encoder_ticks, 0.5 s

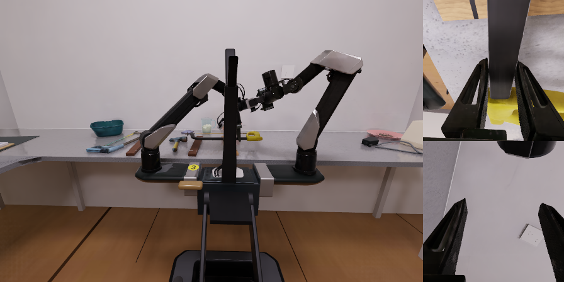R joints 63 68 -26 -22 -53 -90, 233 -173 268, 93 17 -32, 25 32 91, 61. L joints -58 138 -116 55 -3 -149, 232 -75 76, -4 -23 -97, 100 0 -5, 22. Camera -787 40 389, 95 3 -31, 4 -100 0
2765,2826,1748,1800,1445,1024,61,1387,3622,724,2676,2013,354,22

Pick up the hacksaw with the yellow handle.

2852,2992,1765,1548,1438,949,62,1498,3446,895,2605,1929,420,0
